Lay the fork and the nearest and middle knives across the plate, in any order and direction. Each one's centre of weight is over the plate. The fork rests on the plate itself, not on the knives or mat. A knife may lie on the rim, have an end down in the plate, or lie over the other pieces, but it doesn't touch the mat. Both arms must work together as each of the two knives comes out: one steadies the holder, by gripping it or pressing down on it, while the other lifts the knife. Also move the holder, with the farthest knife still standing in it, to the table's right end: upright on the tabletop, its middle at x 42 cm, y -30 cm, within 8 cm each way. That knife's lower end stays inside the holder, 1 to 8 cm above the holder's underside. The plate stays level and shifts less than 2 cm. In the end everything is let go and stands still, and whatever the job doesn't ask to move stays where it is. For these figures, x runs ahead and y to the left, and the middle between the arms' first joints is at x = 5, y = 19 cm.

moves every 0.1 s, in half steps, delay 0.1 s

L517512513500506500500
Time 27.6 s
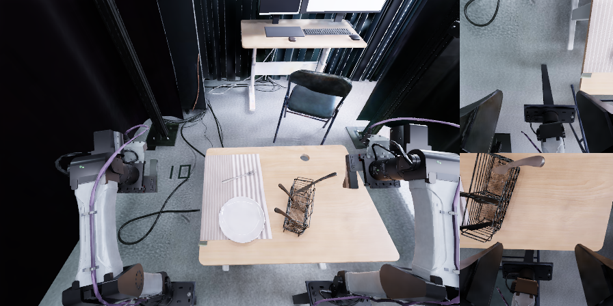C551 R604646332498587550600502502087 L428649329499590544600500501087

L536526526500510500500
L567548550502522498494
L587560569506530498494
L602568586510542495490
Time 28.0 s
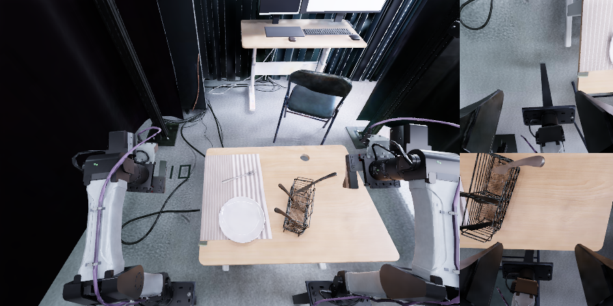C551 R604646332498587550600502502087 L438656333506591542599499488082

L609574599514550495494
L615576609514560493489
L623576610515570491493
L627576610517576489488
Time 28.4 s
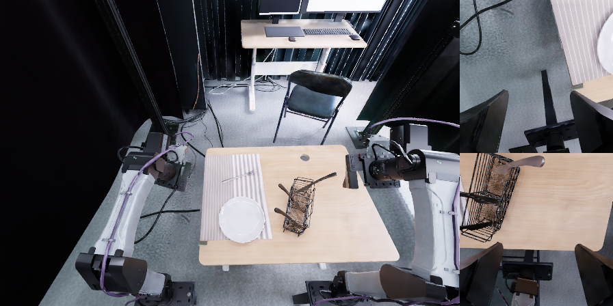C551 R604646332498587550600502502087 L452668344516590540594498466071

L631576606517580487492
L633578602515582487488
L635576599515582485493
L635566601519578485490
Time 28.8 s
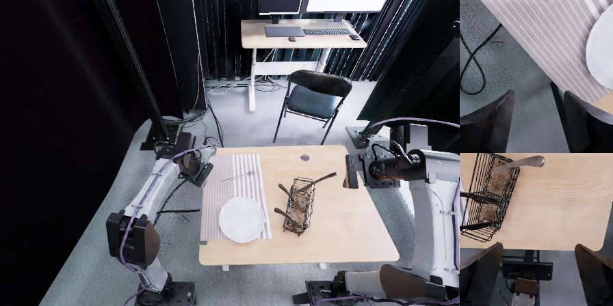C551 R604646332498587550600502502087 L471685358533589531575496434057

L635560599521576483494
L626554588519564485492
L615556575513556485500
L594550554509540487500
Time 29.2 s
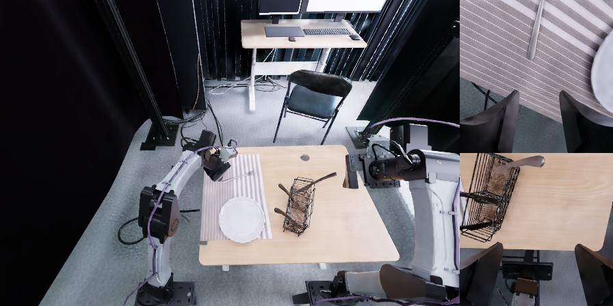C551 R604646332498587550600502502087 L489698373546586522548497412046

L579544541507530490500
L558532524503518492500
L547520521503512492500
L533508514503508492500
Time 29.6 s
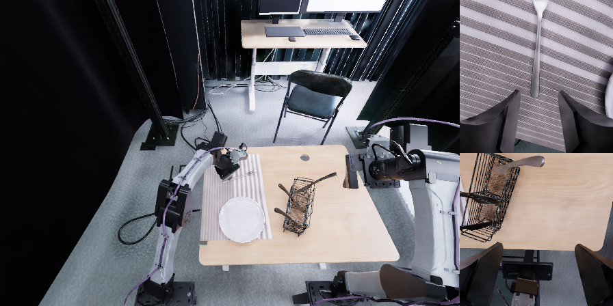C551 R604646332498587550600502502087 L499707378549585517537498407045

L525500508503506492500
L518496507501506492500
L518498503501506492500
L516498501500506494500
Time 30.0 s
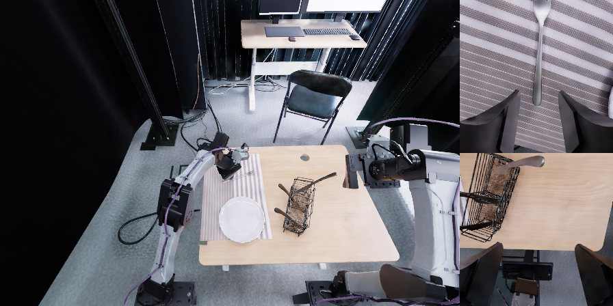C551 R604646332498587550600502502087 L501708380550585518536499407045

L516498501500506494500
L514500501500504494500
L510502499
L506502500
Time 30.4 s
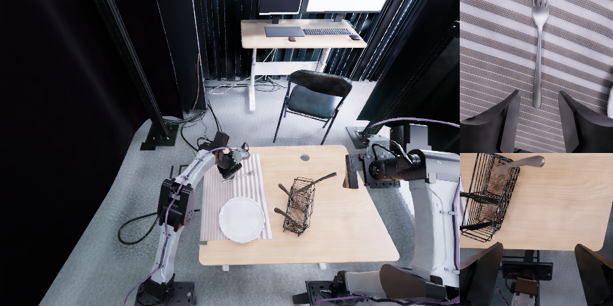C551 R604646332498587550600502502087 L502707380552583518534498406045

hold
hold
hold
hold
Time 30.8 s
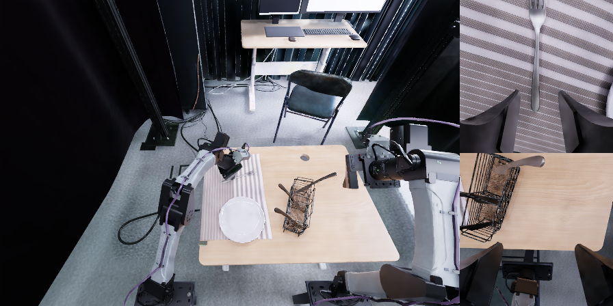C551 R604646332498587550600502502087 L503708380553583517534497406045

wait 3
L510514505500502500491
L521532509500504500491
L531546510500506500487
L531552508498506502492
L527544508500504502495
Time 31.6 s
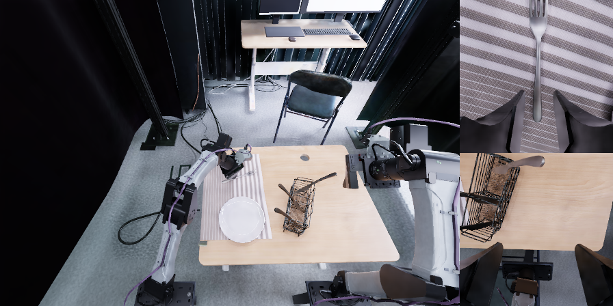C551 R604646332498587550600502502087 L506712381554583516532497405031

L517524509
L510516507
L509514509
L509520507
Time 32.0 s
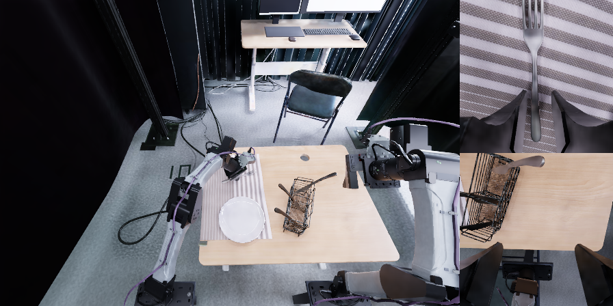C551 R604646332498587550600502502087 L510717382554583515530498405029

L508524505
L506520504
L504518506
L504518506
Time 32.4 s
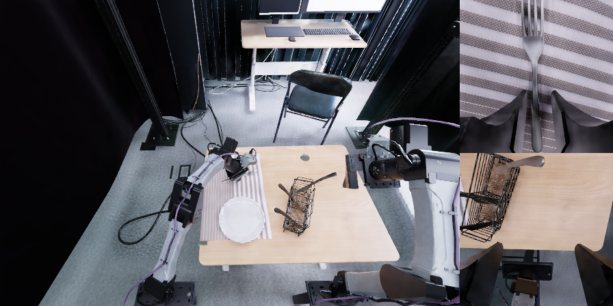C551 R604646332498587550600502502087 L511719382554583515529498404029

L502520504
L500520502
L496520498496496502500
L494520498496496502500
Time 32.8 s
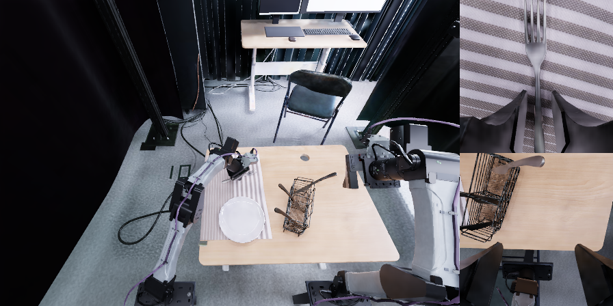C551 R604646332498587550600502502087 L513719383555582516528500404029

L494520496494496504500
L494520494494496504500
L494520494494496504500
L491520493494498504500
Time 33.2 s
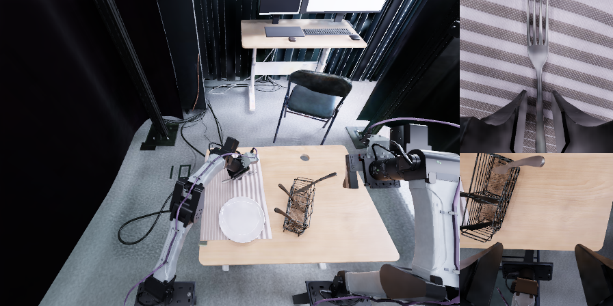C551 R604646332498587550600502502087 L513719384555582517529500404029

L491518493494498504500
L491518493494498504500
L491518493494498504500
L491518493494498504471
L491518493496498504471
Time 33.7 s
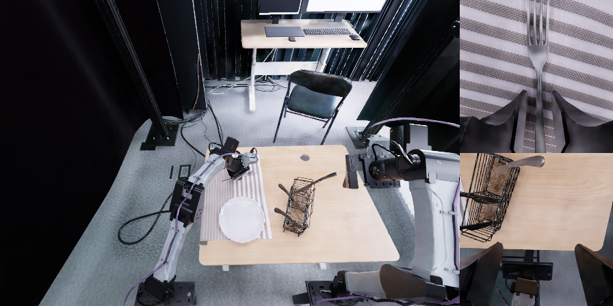C551 R604646332498587550600502502087 L513719384556582516530499404021

L490518495496500504486
L490518495496500506493
L490518495498500506493
L492516495496500504493
L490492495
L490468495
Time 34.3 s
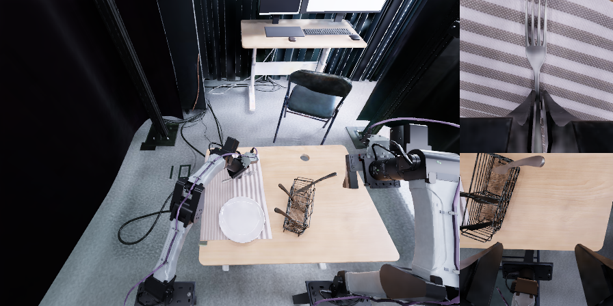C551 R604646332498587550600502502087 L513719384556581516530498405008

L492440495
L492414495
L493416492
L495428492
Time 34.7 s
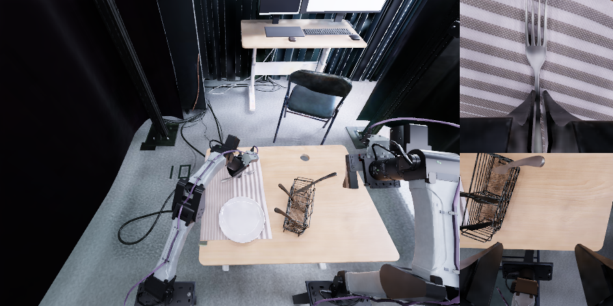C551 R604646332498587550600502502087 L513716384554583514530497405008

L495450488
L495454492
L500452498506502498493
L502450500508502497492
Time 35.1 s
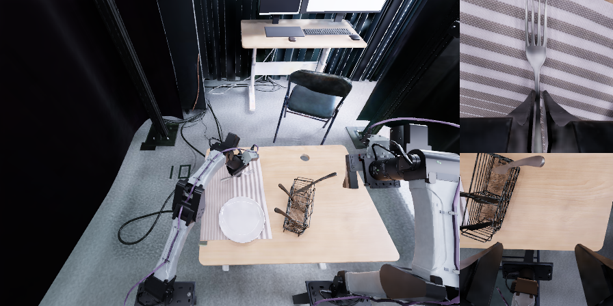C551 R604646332498587550600502502087 L512715383552584512531495405008

L502452504508502495493
L502452506508502495492
L502454506510502495493
L504464504508502495493
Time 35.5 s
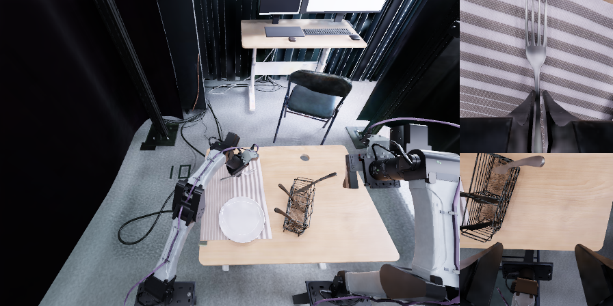C551 R604646332498587550600502502087 L512713383552584513531495405008

L502474502506502498493
L502484500
hold
L500504498
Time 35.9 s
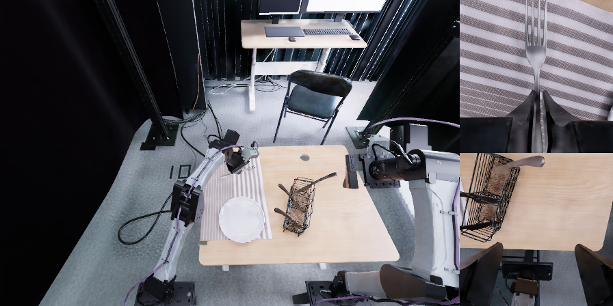C551 R604646332498587550600502502087 L512708383553583515530498405008

L500504498
L500504498
L500504498
hold
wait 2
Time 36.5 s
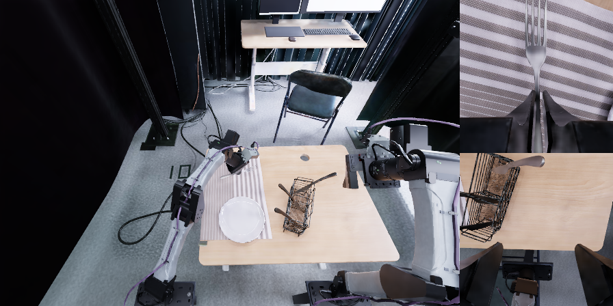C551 R604646332498587550600502502087 L512709383553583515530498405008

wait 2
L502498476500504500493
L503498452500508500492
L506504413502520500492
L519504399508532497492
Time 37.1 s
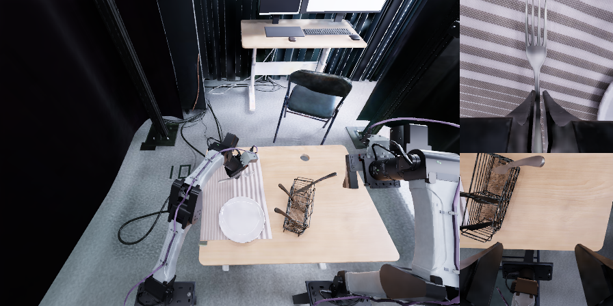C551 R604646332498587550600502502087 L510711376551585509528494404008

L526508378510544497492
L530512370512552495492
L528508368510550495492
L524502372508544495492
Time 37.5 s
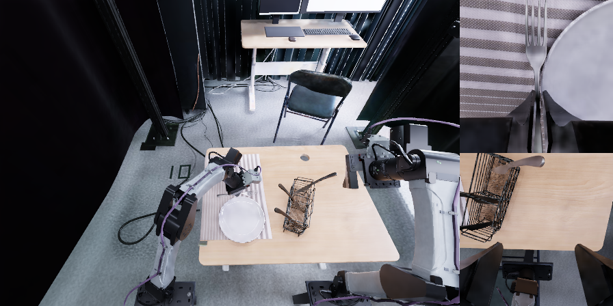C551 R604646332498587550600502502087 L510713348549587496505493400008

L525492394508530493492
L522492406508518493492
L518510435506508494492
L515528457504502494492
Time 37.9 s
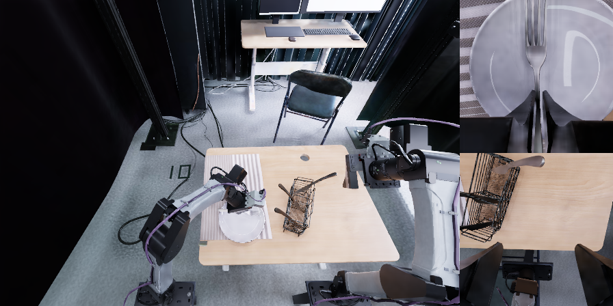C551 R604646332498587550600502502087 L512711329549587491489496401008

L513538487502496496492
L512542503500494496492
L513526513502494496492
L511520513
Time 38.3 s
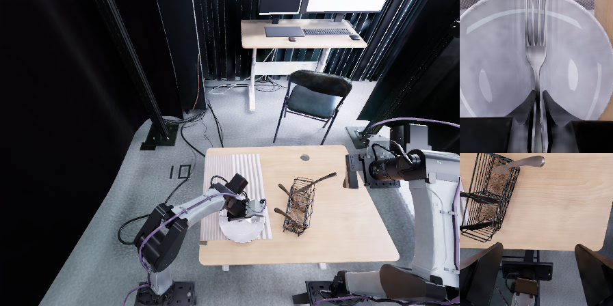C551 R604646332498587550600502502087 L512714326550586492488497401008

L509518507498496500526
L506518506496496500526
L504518504496496502521
L504518504496496502500
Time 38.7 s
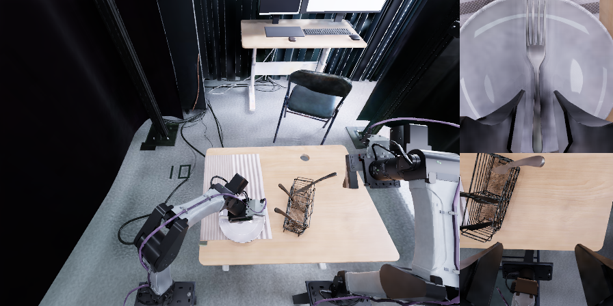C551 R604646332498587550600502502087 L513714327551586493489499401032

L504518504
L502518502
L500516502
L500492502498498498500
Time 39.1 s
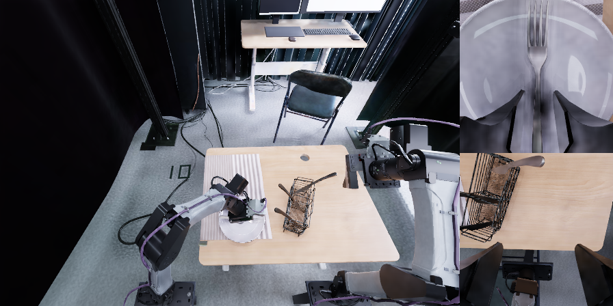C551 R604646332498587550600502502087 L513716327551586493490497401033

L502468504
L502440502499500482500
L500414502498500468500
L494404498498500464500
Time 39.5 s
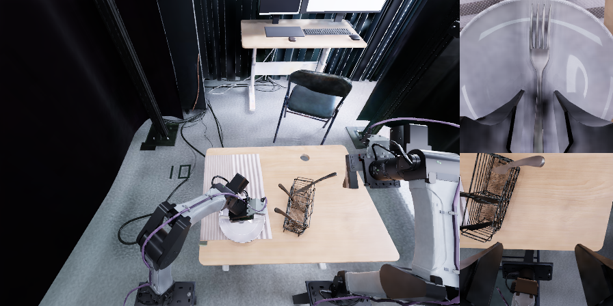C551 R604646332498587550600502502087 L514714328555583492491497400033

L491400493498502464500
L495430482496506476500
L494462476495506486500
L494482474496506494500
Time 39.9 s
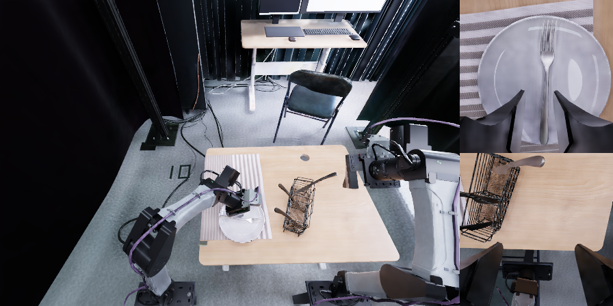C551 R604646332498587550600502502087 L514703330565575495493499400033

L491484479496506496500
L489486479496504496500
L489486479496504498500
L489486483
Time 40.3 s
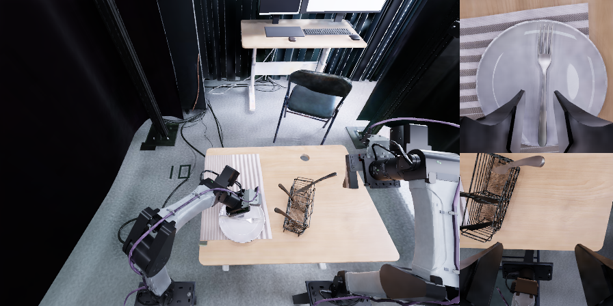C551 R604646332498587550600502502087 L514703329567574493492498400033

L493488488
L496496494
L496502498
L498504500
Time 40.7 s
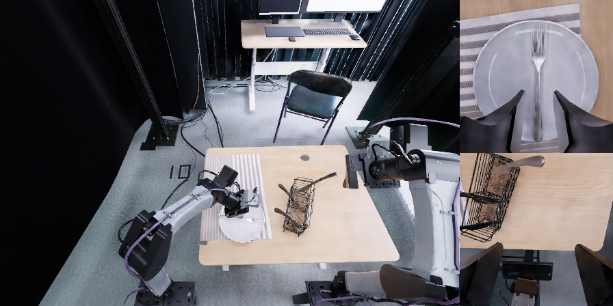C551 R604646332498587550600502502087 L513701328567574492491498400033

hold
hold
hold
R481512491496504500495 L502478500502500500500
R461522482494508500495 L502454498504502502500
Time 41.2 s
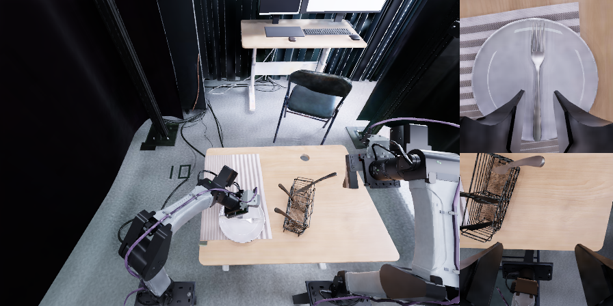C551 R604646332498587550600502502085 L513701327567574491491497400033

R432544470486520501484 L519412489512502503500
R417552461484532501487 L541372485520504503500
R415562459480546499476 L563350476526504506500
R419572461478556499484 L570350467527500510500
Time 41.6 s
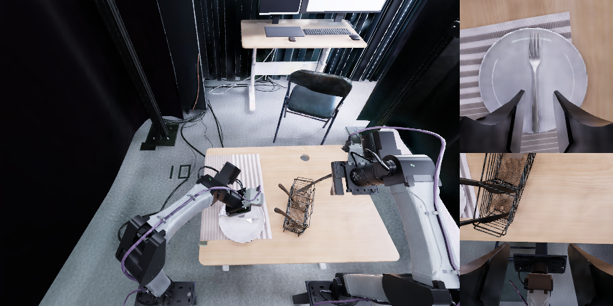C551 R589655326498592538600503498064 L518686325567574493486504401033

R436584472478560499478 L564376468521496515506
R449592481480558497487 L554400470517490517506
R470588496486550497486 L545434481509488517500
R480582507490540497494 L543468489503486518500
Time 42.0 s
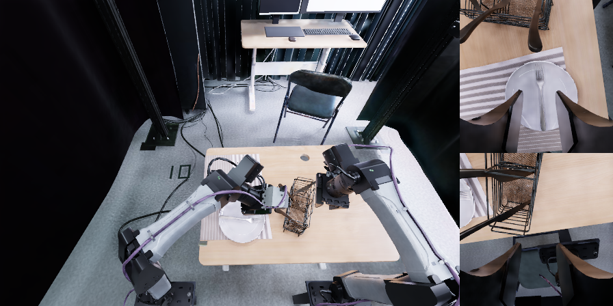C551 R579668321504596526598502478041 L530664318567574499482516403038

R493562514496528496495 L534504500499486518500
R499546516500518496500 L528520506499486516500
R503528512504510496500 L519520511501488510500
R504518506502506496500 L515512515502490506500
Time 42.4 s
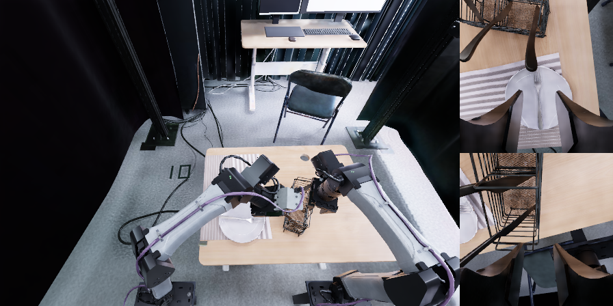C551 R577677323506597522594502466035 L535662316563578500483514402038

R506510502500504496500 L513506515504490504500
R506506498500504494500 L513506515504492504500
R508508495498504494500 L513506515504492504500
R508506495498504494500 L513504515504494504500
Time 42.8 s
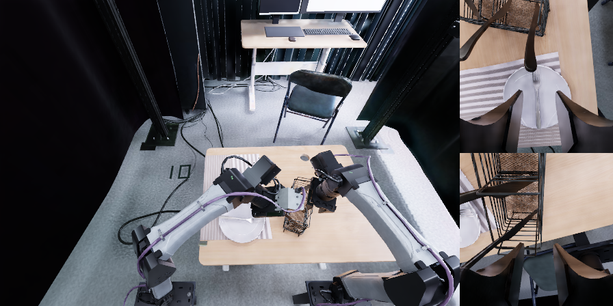C551 R577678324507597523594502465035 L535662316562578501484514402038

R508506493 L513504513504494502500
R506506496 L507504510
R504504496 L502502506
R502502496 L504500504
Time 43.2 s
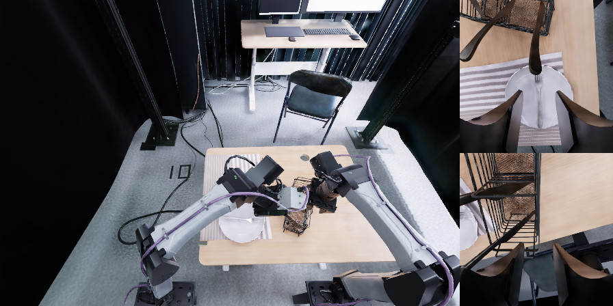C551 R577678324508597523593501464035 L536663317561579503486514402038

L504500502
L504498502
L504500502
L504500502
L504498502
L504500502
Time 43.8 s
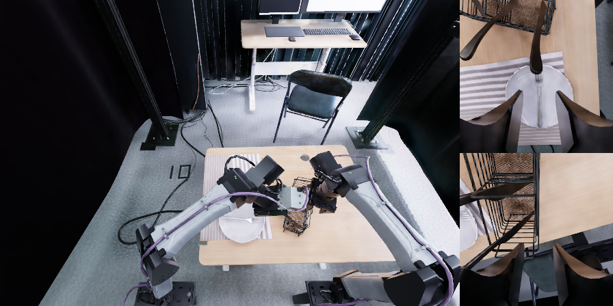C551 R578678324509597523593500463035 L536663317561580504487515402038

hold
hold
hold
hold
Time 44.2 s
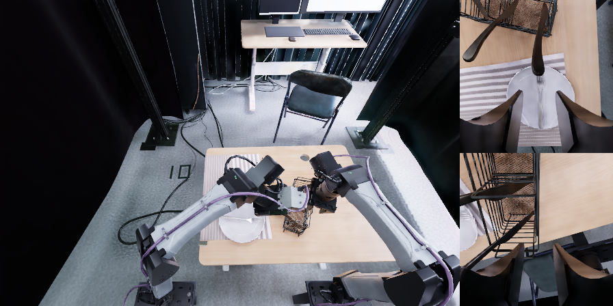C551 R578678324509597523593500463035 L536663318561579504487516402038

hold
hold
hold
hold
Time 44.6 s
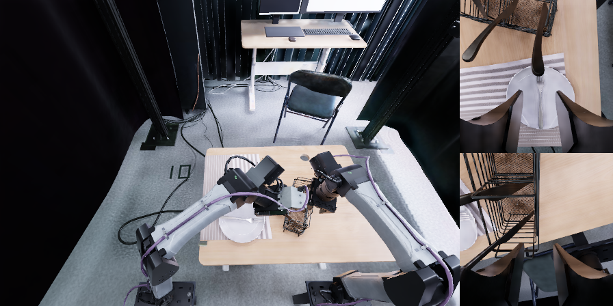C551 R578678324509597523593500463035 L536663318561579504487515402038

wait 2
R502526504 L512514501500500504500
R507550508 L524526502501498508500
R505546512 L524526502501498508500
R502540526508498503495 L527530508503494510495
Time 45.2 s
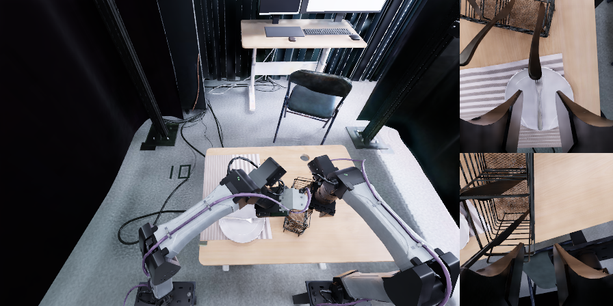C551 R578684321510598518593497464035 L538666317559581502485514402038

R500532536512498505495 L525520514507492508495
R502536534510498503500 L527514516506492506500
R500526532510498503500 L523508517506492504500
R498520530510498503500 L521506517506494502500
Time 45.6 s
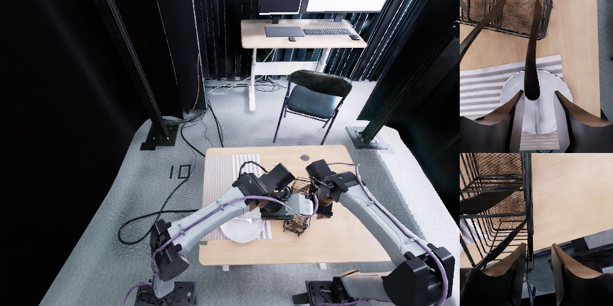C551 R579690322511598518593497464030 L541672316554584502485513402034

R500514528510498503500 L517504515506494500500
R500512524510498503500 L519502515506494498500
R502510524508500503500 L519504513506494498500
R501508522508500503500 L515506513504496498500
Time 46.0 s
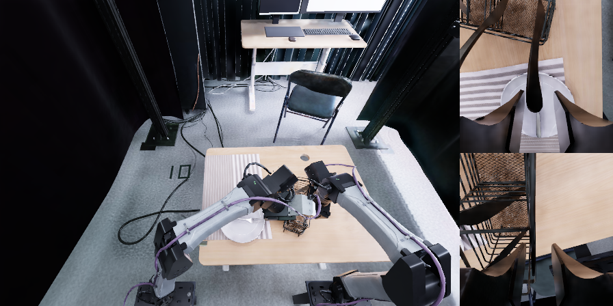C551 R579693324510598519593497464030 L544674317554584504486514402034

R501502520508500503500 L513510511
R501500518506498504500 L513516511
R501498516506498504500 L511518509
R499498516506498504500 L507518508
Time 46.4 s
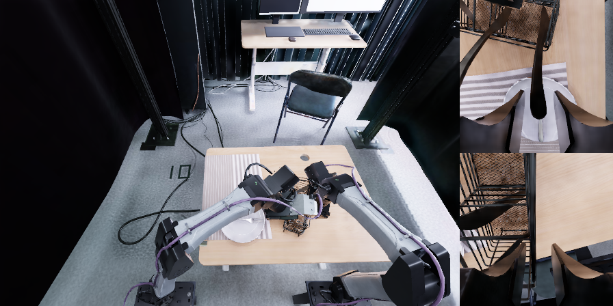C551 R579694324510597520593498464030 L545674318556583505486515402034

R499498516506498504500 L502514506
R499498512 L500510504
R499498508 L500508504
R496498504 L500508504
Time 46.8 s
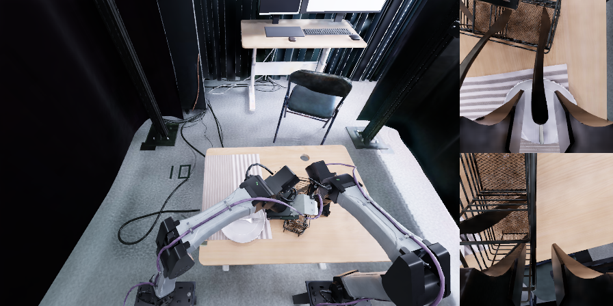C551 R579694326510597522593499464030 L546675318556583505486515402034

R496498500 L500508504
R496498500 L500506504
hold
hold
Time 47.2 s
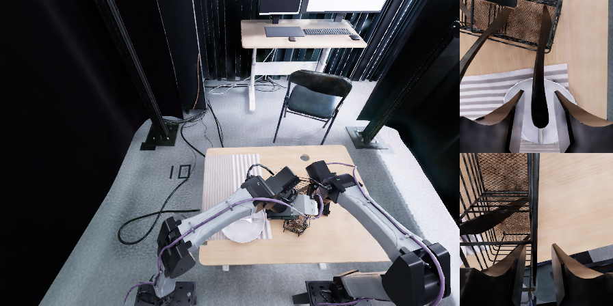C551 R579694326509597523593500464030 L546677319554584506487515402034

hold
hold
hold
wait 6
R500500500500500500470 L500498500500500500466
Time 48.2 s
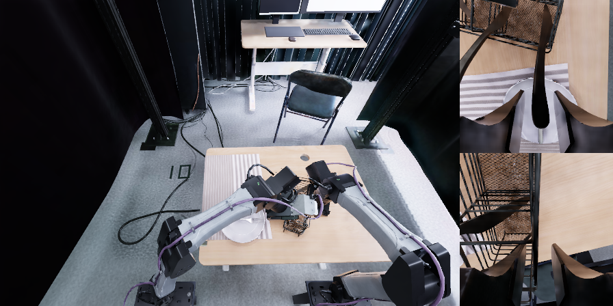C551 R579694326509597522594500465030 L546677319554584506487515402034

R500500500500500500470 L500496500500500500466
R500500500500500500485 L500498500500500500483
L500498500500500500484
L498498498500500500484
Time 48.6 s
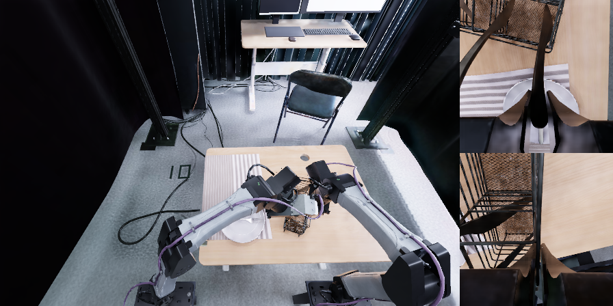C551 R579694326508597523593501464004 L546677319554584506487515402017

hold
L497486510
L496476524
L477454524500500494490
L455442517497500492490
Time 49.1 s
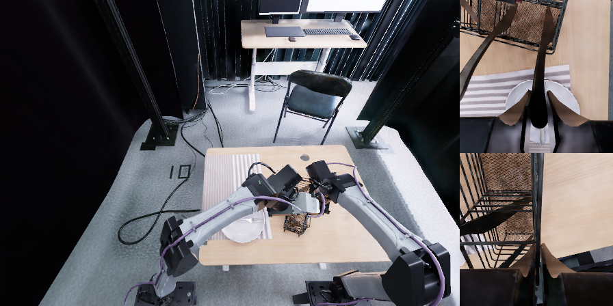C551 R579694326508597523593501464004 L547673321555583507488516402017

L452456507496502494490
L442436498497504488490
L429418493499506482490
L413406492499506478490
